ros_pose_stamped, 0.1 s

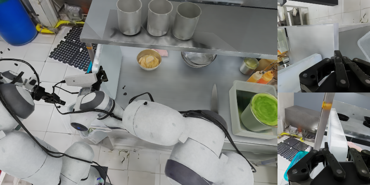R 494 292 314, 97 5 -24, 11 -97 22, 38. L 364 488 140, -3 -75 -66, 7 66 -75, 0. Camera -33 46 1083, 48 3 -88, 10 -99 2
right_pose: {position: {x: 0.4944, y: 0.2915, z: 0.3138}, orientation: {x: 0.781, y: 0.112, z: 0.612, w: 0.056}}
right_gripper: {position: 0.0376}
left_pose: {position: {x: 0.3638, y: 0.4884, z: 0.1396}, orientation: {x: 0.039, y: 0.911, z: -0.411, w: 0.003}}
left_gripper: {position: 0.0000}

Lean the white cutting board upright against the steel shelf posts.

right_pose: {position: {x: 0.4988, y: 0.3053, z: 0.2946}, orientation: {x: 0.787, y: 0.082, z: 0.609, w: 0.051}}
right_gripper: {position: 0.0004}
left_pose: {position: {x: 0.3638, y: 0.4884, z: 0.1396}, orientation: {x: 0.039, y: 0.911, z: -0.410, w: 0.004}}
left_gripper: {position: 0.0003}
